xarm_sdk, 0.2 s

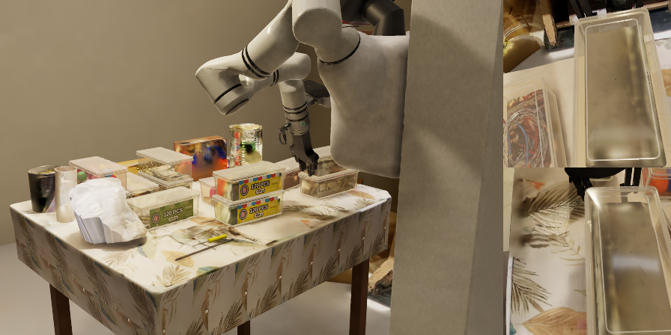R 262 -271 89, 5 42 -91, 99 -12 0, 30. L 274 -89 84, 17 -45 -88, -97 10 -24, 27. Camera -598 973 451, 69 -68 -26, -70 -71 0
right.set_servo_cartesian([262.2, -270.6, 88.6, 179.8, -25.0, 83.4])
right.set_gripper_position(395)
left.set_servo_cartesian([273.7, -89.4, 84.3, -164.7, -24.5, -102.5])
left.set_gripper_position(361)

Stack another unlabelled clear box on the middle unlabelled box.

right.set_servo_cartesian([260.8, -271.7, 88.9, 179.8, -25.1, 83.8])
right.set_gripper_position(397)
left.set_servo_cartesian([272.7, -86.3, 87.6, -164.3, -25.0, -103.2])
left.set_gripper_position(366)
